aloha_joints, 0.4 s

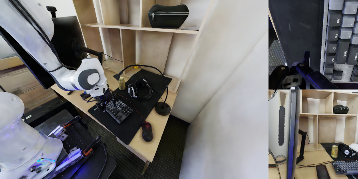R joints 43 9 -49 -160 -26 163 115, 362 -72 60, -4 -23 -97, 99 -12 -1, 73. Camera 160 -417 554, 62 44 -65, 58 -81 0
[0.749, 0.155, -0.858, -2.785, -0.462, 2.843, 2.010, 0.82]

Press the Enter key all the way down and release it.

[0.724, 0.189, -0.878, -2.795, -0.491, 2.899, 1.992, 0.82]
